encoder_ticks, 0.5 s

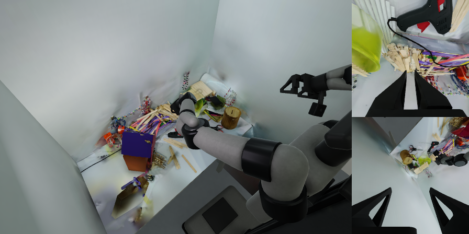R joints -139 130 -106 -141 -16 -44 -73, 200 -244 438, 57 2 -82, 46 82 34, 89. L joints -60 3 -73 -50 -64 -13 -53, 605 25 121, 49 16 -86, -29 96 1, 18. Camera 23 432 955, 50 -37 -78, -58 -82 1
465,3531,841,445,1861,1552,1219,89,1370,2084,1223,1475,1317,1896,1448,18

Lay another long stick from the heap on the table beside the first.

465,3531,841,445,1861,1552,1219,89,1385,2036,1262,1554,1274,1870,1476,18
